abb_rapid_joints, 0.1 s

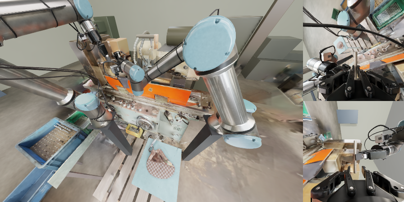R joints 157 -52 91 -220 -114 90, 297 318 664, 73 68 0, 0 -1 100, 44. L joints 74 -113 107 -76 -117 31, 282 364 668, -24 -40 -89, 67 60 -45, 11. Camera -337 0 881, 70 8 -71, 7 -100 -4
T_ROB_R: MoveAbsJ [156.8,-51.6,91.4,-219.8,-114.0,90.2], vmax, fine, tool0;
T_ROB_R: g_MoveTo 44.1;
T_ROB_L: MoveAbsJ [73.6,-112.9,106.5,-76.1,-116.9,31.5], vmax, fine, tool0;
T_ROB_L: g_MoveTo 11.4;

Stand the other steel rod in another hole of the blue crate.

T_ROB_R: MoveAbsJ [156.3,-50.6,89.5,-219.0,-113.6,90.2], vmax, fine, tool0;
T_ROB_R: g_MoveTo 43.6;
T_ROB_L: MoveAbsJ [74.0,-113.2,106.6,-75.6,-117.4,31.6], vmax, fine, tool0;
T_ROB_L: g_MoveTo 0.0;
